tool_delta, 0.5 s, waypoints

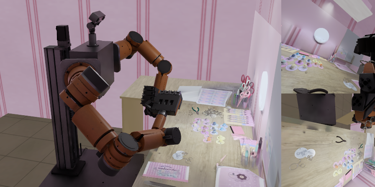R 133 654 1528, 4 83 56, -81 36 -47, 51, tips -97 -73 149, -104 -125 153, -80 -143 151, -37 -90 43, -19 -109 34. L 124 664 1597, 75 9 -65, -19 -92 -35, 0, tips -100 87 135, -84 95 132, -44 81 109, -37 91 42, -18 109 34. Base. Camera 856, 0 34 94, 100 0 0

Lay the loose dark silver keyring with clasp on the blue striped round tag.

R496497501500500500499t501501501i500500500m501501500r500500500l500500500 L496506505499499500500t500500501i500501501m500500500r500500501l500500500 B500500500
